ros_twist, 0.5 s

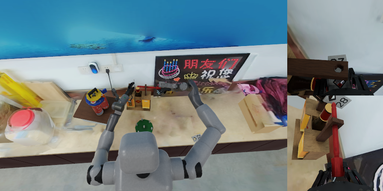R 624 -155 275, 45 67 -59, 85 -14 50, 24. L 662 55 273, 89 -41 -19, 19 -3 98, 47. Camera -85 -13 1249, 55 -1 -83, -5 -100 -2

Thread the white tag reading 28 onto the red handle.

right_twist: {linear: {x: 0.000, y: 0.000, z: -0.001}, angular: {x: 0.00, y: 0.00, z: 0.00}}
right_gripper: {position: 0.000}
left_twist: {linear: {x: 0.000, y: 0.000, z: 0.000}, angular: {x: 0.00, y: 0.00, z: 0.00}}
left_gripper: {position: 0.003}
